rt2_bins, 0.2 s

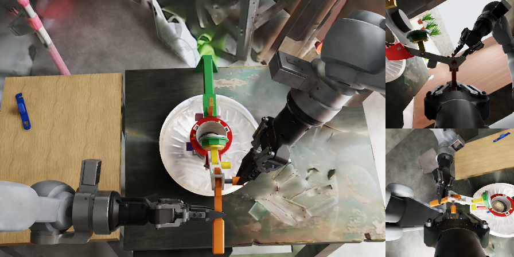R 370 2 202, -35 46 -82, 93 8 -36, 14. L 314 33 170, 7 -100 -2, -43 -4 90, 12. Camera 92 60 959, 43 4 -90, 8 -100 0

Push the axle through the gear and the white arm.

0 128 131 128 127 128 128 255 128 128 128 128 128 128 255
